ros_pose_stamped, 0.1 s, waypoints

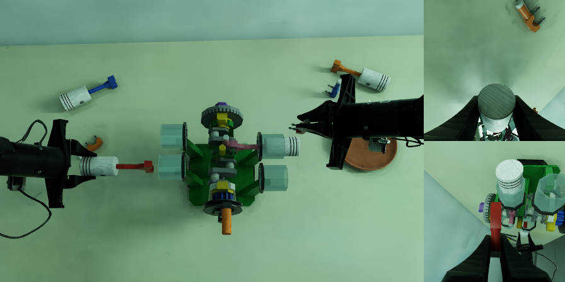R 359 -157 225, 32 70 -64, -95 23 -22, 11. L 326 265 122, 25 -51 -82, 95 -1 30, 40. Camera 18 12 855, 44 0 -90, -2 -100 -1
right_pose: {position: {x: 0.3593, y: -0.1566, z: 0.2248}, orientation: {x: -0.594, y: 0.683, z: 0.174, w: 0.388}}
right_gripper: {position: 0.0105}
left_pose: {position: {x: 0.3261, y: 0.2646, z: 0.1223}, orientation: {x: 0.706, y: 0.643, z: -0.081, w: 0.285}}
left_gripper: {position: 0.0397}

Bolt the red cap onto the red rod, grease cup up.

right_pose: {position: {x: 0.3443, y: -0.1031, z: 0.2236}, orientation: {x: -0.623, y: 0.664, z: 0.230, w: 0.344}}
right_gripper: {position: 0.0000}
left_pose: {position: {x: 0.3261, y: 0.2648, z: 0.1222}, orientation: {x: 0.707, y: 0.642, z: -0.079, w: 0.284}}
left_gripper: {position: 0.0000}
